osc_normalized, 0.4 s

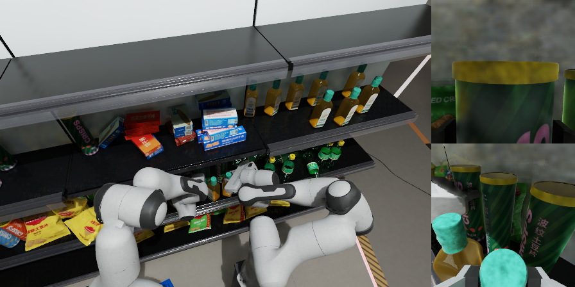R 445 -258 185, 62 57 -55, 68 -74 0, 33. L 543 -39 183, 98 -16 -8, -16 -99 0, 67. Camera -205 -1 1248, 63 -18 -75, -28 -96 -1

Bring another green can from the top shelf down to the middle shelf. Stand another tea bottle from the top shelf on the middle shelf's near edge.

[-0.003, -0.007, -0.001, -0.001, -0.001, -0.003, 0.27, 0.000, 0.000, 0.000, 0.000, 0.000, 0.000, -0.58]
